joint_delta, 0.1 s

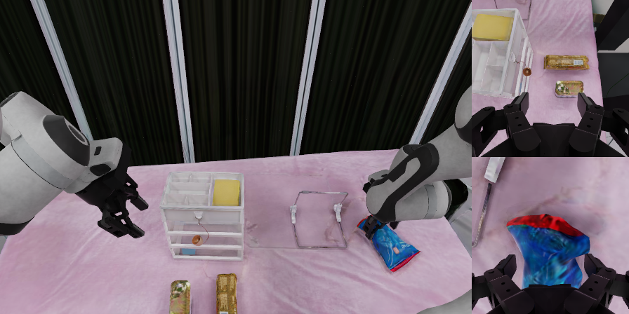R joints -28 53 8 -114 -24 165 -66, 529 -411 34, 0 1 -100, 37 -93 -1, 85. L joints -7 -12 17 -154 -33 133 78, 387 232 339, 1 -46 -89, -100 -1 0, 62. Camera -80 48 940, 73 -3 -68, -5 -100 -1

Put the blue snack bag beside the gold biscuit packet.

R507520492515497508504500 L500500500500500500500501
